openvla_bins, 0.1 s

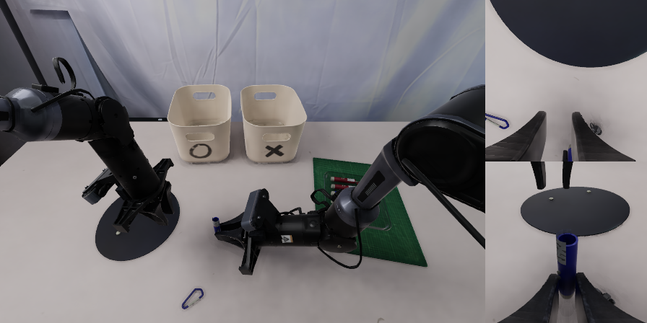R -40 147 493, -91 14 40, 22 -65 73, 12. L -160 106 473, 23 76 61, 24 -65 72, 20. Camera 493, 0 -74 -68

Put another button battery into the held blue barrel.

128 128 128 128 128 128 0 117 130 131 128 128 128 54
